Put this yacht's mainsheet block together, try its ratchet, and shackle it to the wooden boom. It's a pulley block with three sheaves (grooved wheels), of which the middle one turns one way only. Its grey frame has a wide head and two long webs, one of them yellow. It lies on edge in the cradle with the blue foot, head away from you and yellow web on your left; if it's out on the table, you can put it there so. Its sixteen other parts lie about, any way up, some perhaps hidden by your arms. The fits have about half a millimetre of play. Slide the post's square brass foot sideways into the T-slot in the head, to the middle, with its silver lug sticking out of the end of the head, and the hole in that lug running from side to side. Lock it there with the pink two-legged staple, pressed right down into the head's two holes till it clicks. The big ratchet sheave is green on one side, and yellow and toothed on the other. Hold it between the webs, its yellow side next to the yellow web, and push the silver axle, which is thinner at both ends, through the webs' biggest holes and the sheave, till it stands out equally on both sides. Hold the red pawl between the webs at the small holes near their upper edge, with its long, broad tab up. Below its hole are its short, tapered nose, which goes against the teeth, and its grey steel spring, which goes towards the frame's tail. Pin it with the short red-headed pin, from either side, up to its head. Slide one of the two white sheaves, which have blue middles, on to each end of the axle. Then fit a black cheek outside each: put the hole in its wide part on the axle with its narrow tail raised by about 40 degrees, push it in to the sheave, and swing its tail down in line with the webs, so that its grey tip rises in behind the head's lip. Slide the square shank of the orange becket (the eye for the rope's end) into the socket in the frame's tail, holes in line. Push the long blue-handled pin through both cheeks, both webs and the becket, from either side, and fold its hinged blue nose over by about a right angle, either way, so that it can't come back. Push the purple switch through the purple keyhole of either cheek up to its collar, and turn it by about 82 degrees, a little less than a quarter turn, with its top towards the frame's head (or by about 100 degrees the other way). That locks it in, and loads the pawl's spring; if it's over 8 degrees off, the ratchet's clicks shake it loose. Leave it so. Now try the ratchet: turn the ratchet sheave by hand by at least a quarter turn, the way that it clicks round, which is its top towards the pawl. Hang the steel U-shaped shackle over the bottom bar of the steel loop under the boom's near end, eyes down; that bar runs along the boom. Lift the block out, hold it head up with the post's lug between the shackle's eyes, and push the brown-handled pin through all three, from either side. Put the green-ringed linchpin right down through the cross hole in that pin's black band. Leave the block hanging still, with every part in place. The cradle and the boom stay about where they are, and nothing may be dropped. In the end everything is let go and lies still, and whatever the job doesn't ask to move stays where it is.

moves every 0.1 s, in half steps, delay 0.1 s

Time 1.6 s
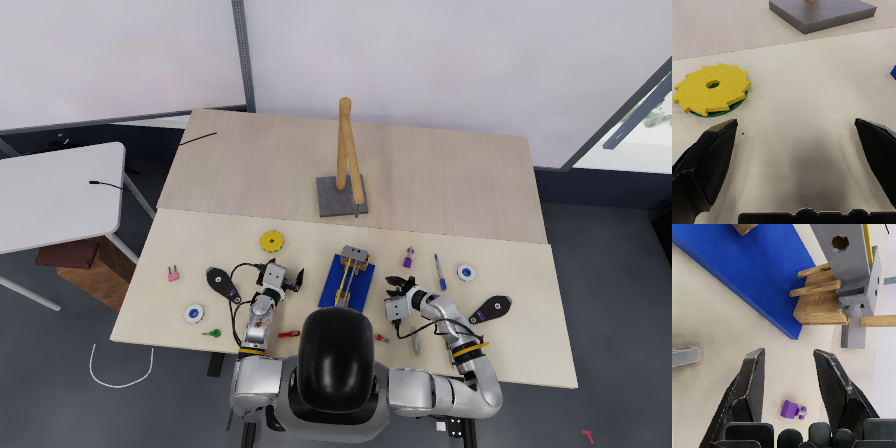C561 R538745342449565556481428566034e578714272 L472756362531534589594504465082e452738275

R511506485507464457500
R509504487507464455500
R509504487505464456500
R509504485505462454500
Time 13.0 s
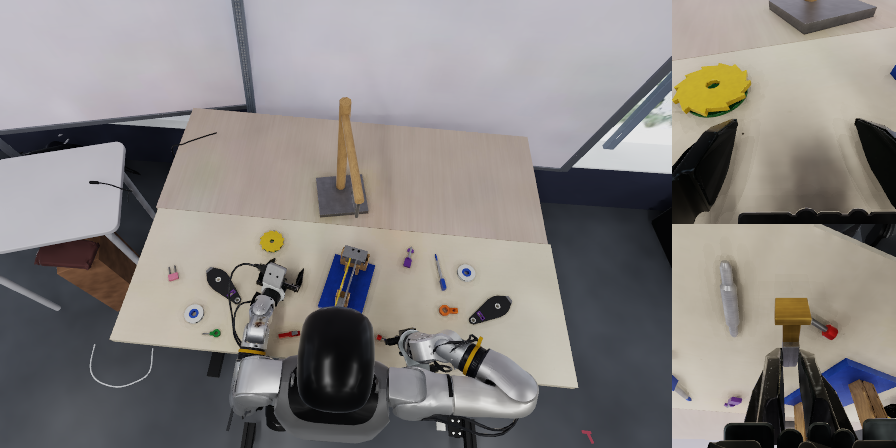C561 R544748309492593536402499479010e582686270 L472756362531534589594504465082e452738275

hold
hold
hold
hold
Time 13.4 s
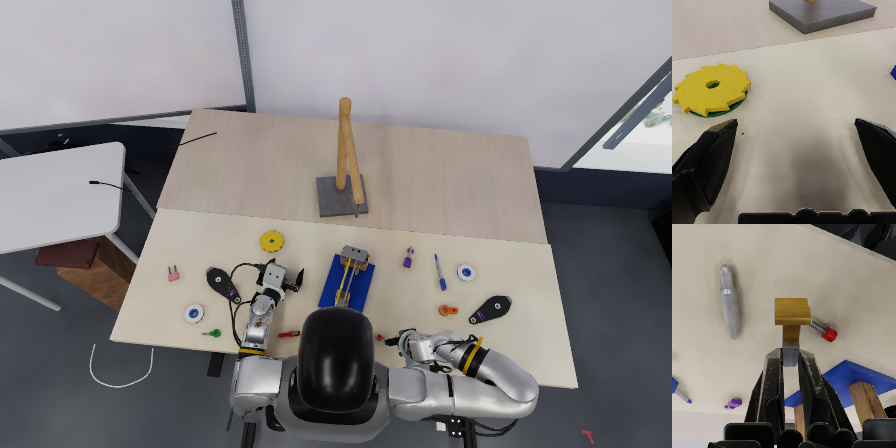C561 R544749308492593535402499480010e582686270 L472756362531534589594504465082e452738275

R497496514500504502491 L512494499500506494460
R496494526502510504491 L522488500499514490460
R492492559499524508491 L544474501501526480460
R492494579493536511491 L556466502500536472460
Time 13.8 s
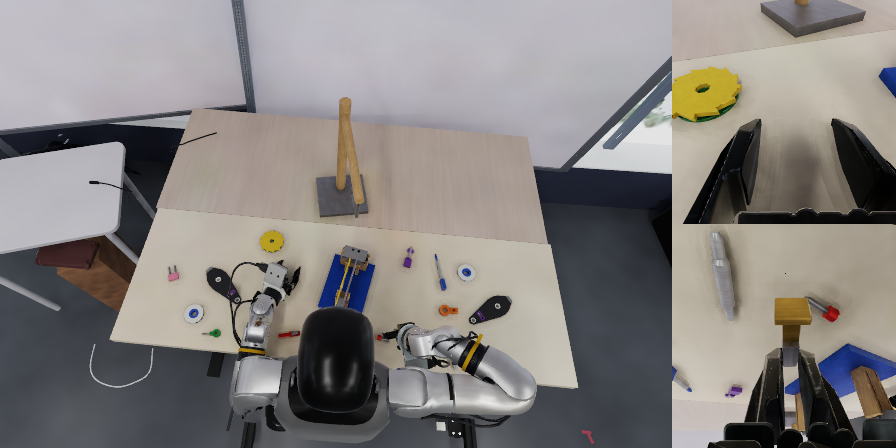C561 R543746314491591540401498483010e582689273 L475754362537533587592500460042e452738276

R486490607491546513491 L568462499500544466464
R494496613485554513491 L574458499497546462481
R493490627489560515491 L578456498499548460500
R498486635493562513491 L578454498499550460500
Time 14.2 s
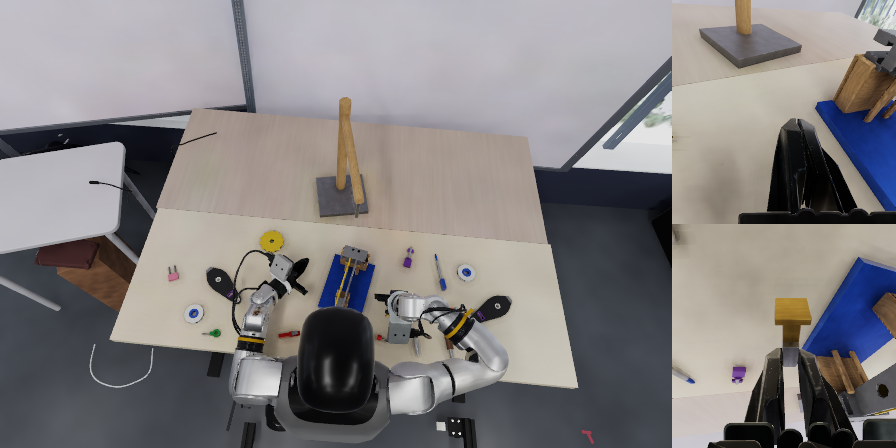C561 R538743334492591541401487508010e578703289 L488747362564522573576484438000e452738283

R496482633495558512491e447488592 L570460497497546464500
R497480629497556512491e444470582 L564464495498542468500
R499484602499546510491 L554474494498532474500
R494492577499534510491 L548480495499524480500
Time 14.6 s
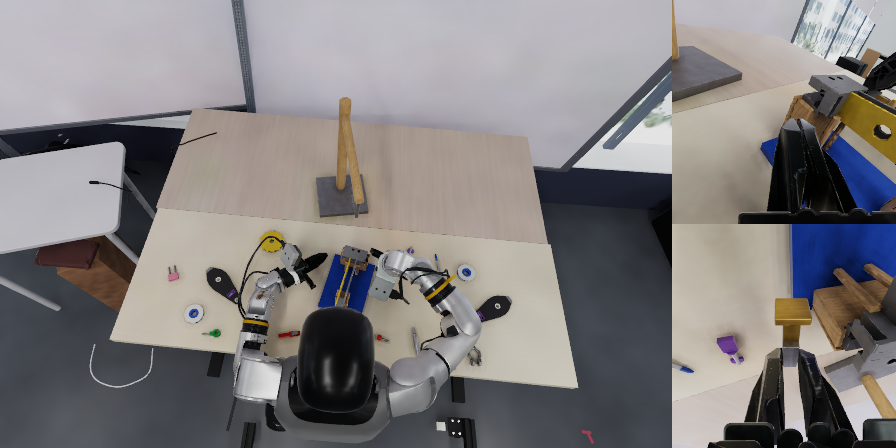C561 R536740357499592540410481540010e568703305 L500740362585507553552470420000e454736292

R494492549502520504491 L534488496499512488500
R488490531506512502491 L526490496500506494500
R491488519506506502491e495484508 L516492497
R493482515506502502491e498482506 L508492499
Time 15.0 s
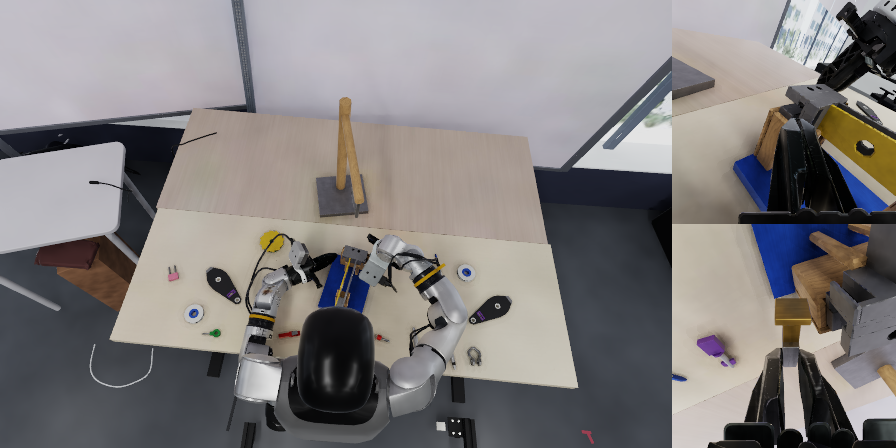C561 R535742363501593538416480551010e563702310 L506739361589502546544466417000e456736295

R495484510 L504492500
R495486508 L504492500
R495482510506500504491 L504492502
R495482510506500504491 L504492502
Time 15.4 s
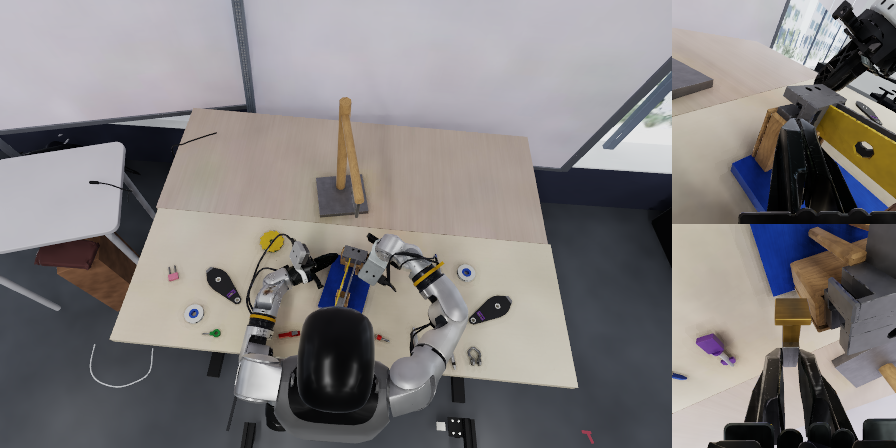C561 R535741364502592538416481551010e563701310 L506739361589502546544466417000e456736295

R497486508 L502494502
R496488506 L502496500
R498494504
R498496502
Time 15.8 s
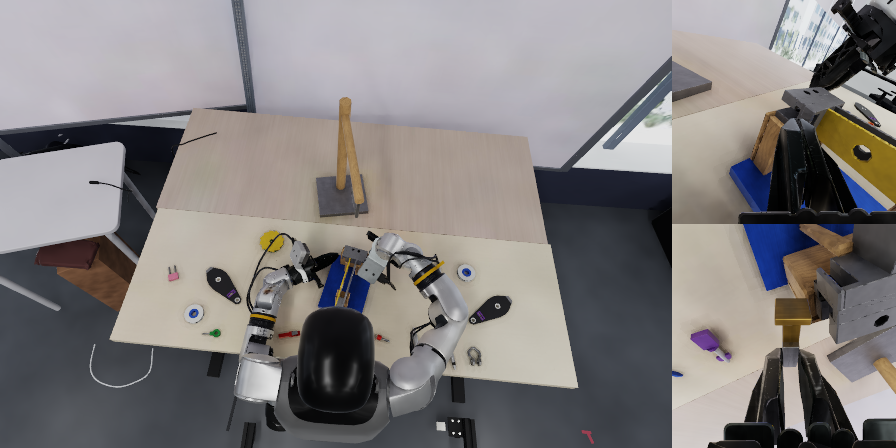C561 R534740365501592540417479551010e563701311 L507738361589501546543466416000e456736295

hold
hold
R496500500502498498491 L506498500
R492502503 L512498497
R490502503 L512498495
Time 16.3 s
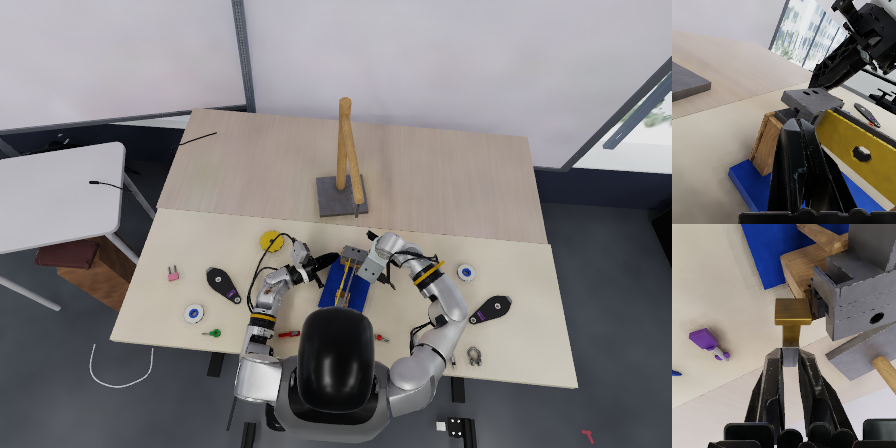C561 R534739365500591540417478551010e563701311 L507738361589501546543466416000e456736295

R490504503 L508500495
R494506500 L504504498
R498508498e500486502 L502506498
R498508496e504484502 L500506498
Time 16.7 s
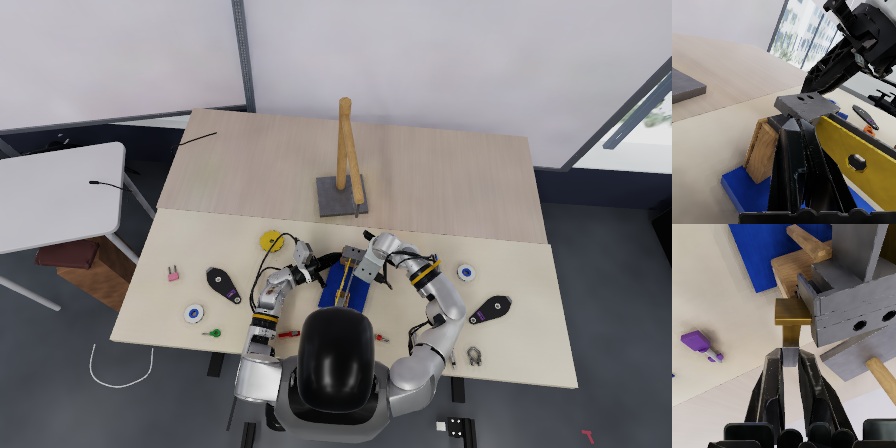C561 R532739366500591541416478550010e562700311 L509737361589500546543466416000e457736295

R495510492 L500506498
R492510495493490490491 L500506498
R490504501493480480491 L500506498
R490504503490476477491 L500506498
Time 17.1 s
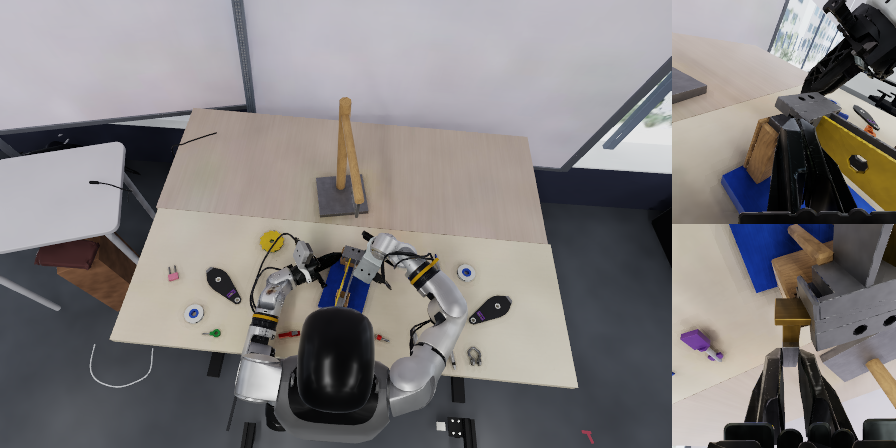C561 R532740366503591541414481548010e561698312 L509737361589500546543466416000e457736295

R490504503491478481491 L500504498
R490504501493482482491
R492504501493482482491
R496504500495488486491e483480509
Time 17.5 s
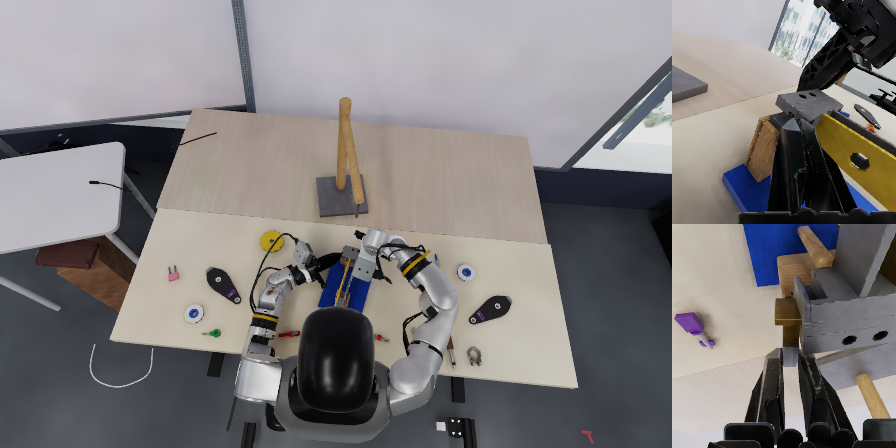C561 R530739367508592538408493538010e556695315 L509737361589501546544467416000e457736295

R500504498495494492491e490484505
R500506496
R502506496
R502506496
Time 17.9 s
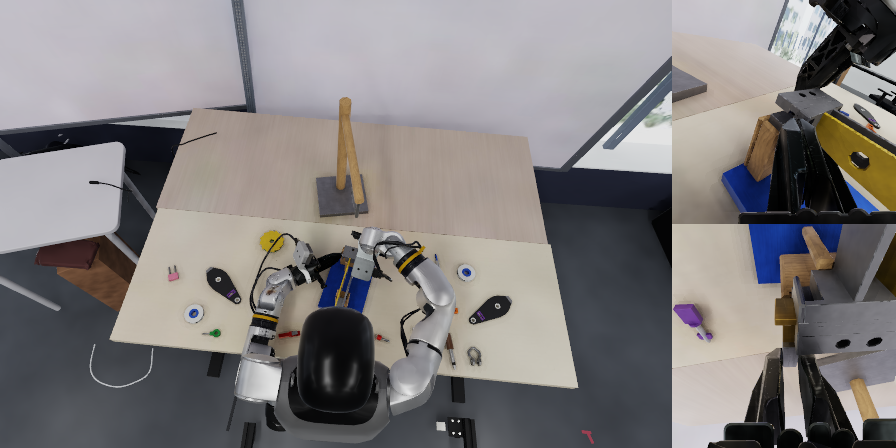C561 R529739367511592537406497534010e554693317 L509737361589501546543467416000e457736295

R500506498
R500506498
R500504498
hold
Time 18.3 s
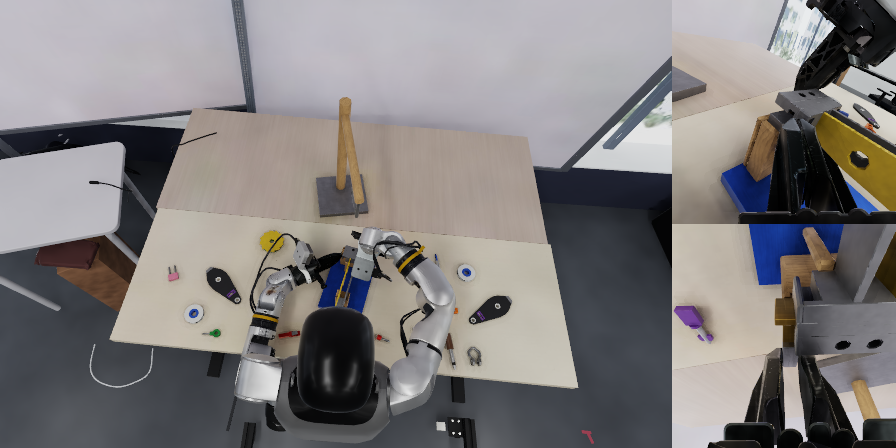C561 R529739367511592537406497535010e554693317 L509737361589501546543467416000e457736295

hold
R496502500500496500491
R492500503500494500491
R486500503
R482500505
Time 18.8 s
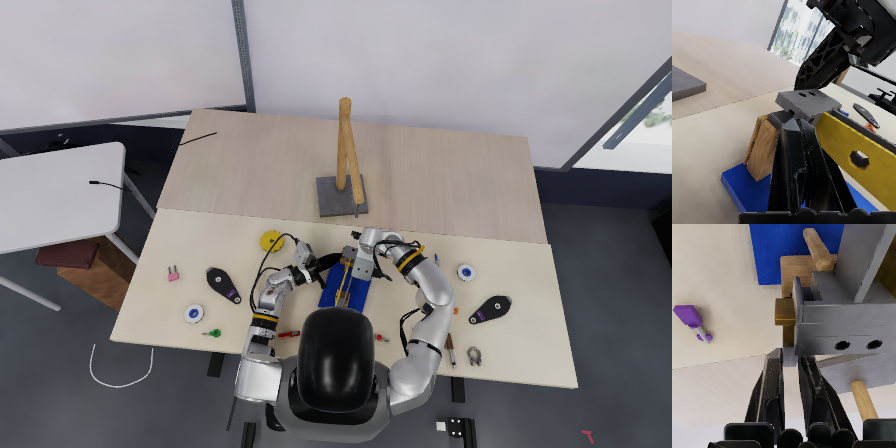C561 R529739367511592537406498533010e554693317 L509738361589501546543466416000e457736295

R486500505
R484500505
R482498505
R484498505e488488505
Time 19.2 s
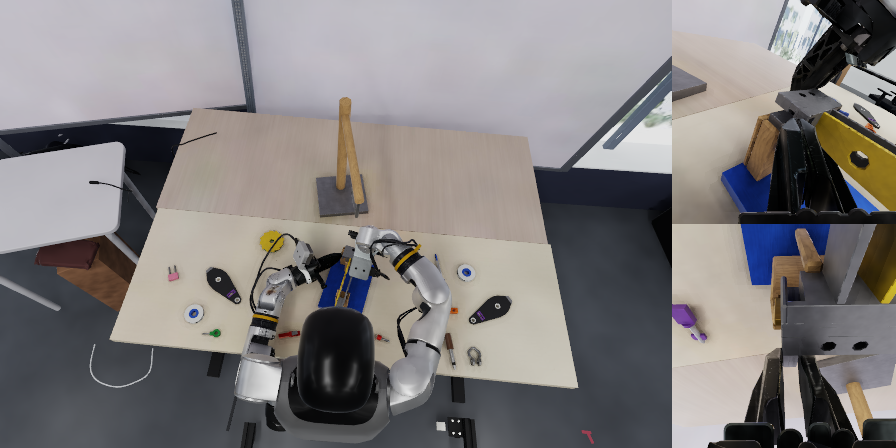C561 R527740368511592537405498533010e552693318 L509738361589501546543466416000e457736295

R484500503e490486505
R486500503
R488500503
R490500501
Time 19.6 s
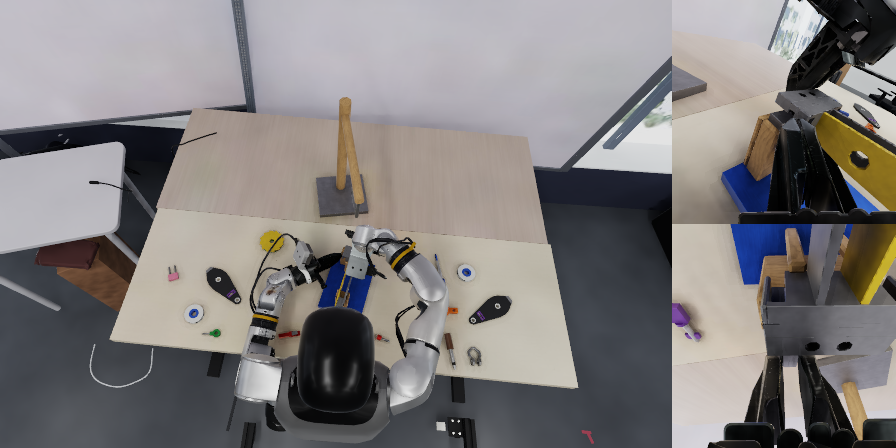C561 R525739368511592537405499532010e550691318 L509738361589501546543466416000e457736295

R494500500
R494500500
R492500501
R494500500
R494500500
R496500500
